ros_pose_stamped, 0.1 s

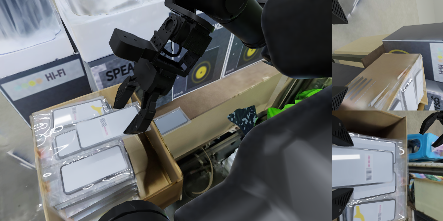R 341 158 355, 7 61 -79, 100 -9 2, 79. L 265 548 254, 71 -42 -57, -49 -87 4, 108. Camera 15 210 778, 55 -29 -78, -50 -87 -2
right_pose: {position: {x: 0.3414, y: 0.1576, z: 0.3548}, orientation: {x: -0.695, y: -0.640, z: -0.248, w: 0.213}}
right_gripper: {position: 0.0790}
left_pose: {position: {x: 0.2648, y: 0.5484, z: 0.2537}, orientation: {x: 0.859, y: -0.216, z: 0.445, w: 0.133}}
left_gripper: {position: 0.1078}

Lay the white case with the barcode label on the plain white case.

right_pose: {position: {x: 0.3095, y: 0.2108, z: 0.3267}, orientation: {x: -0.694, y: -0.642, z: -0.241, w: 0.221}}
right_gripper: {position: 0.0753}
